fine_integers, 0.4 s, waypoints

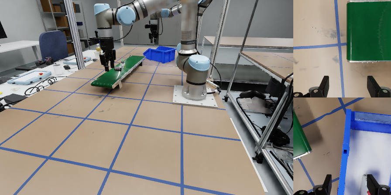R 393 -421 204, 0 0 -100, -42 -91 0, 60. L 509 462 182, 0 0 -100, -6 -100 0, 64. Camera 128 1239 458, 17 -85 -49, -98 -20 0
39279,-42059,20419,30663,-6779,28,6036,50853,46157,18180,-31386,1018,1,6379

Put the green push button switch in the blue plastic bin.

52182,-28768,22235,31041,-4616,-48,5985,50861,46147,18181,-31384,1021,-14,6371
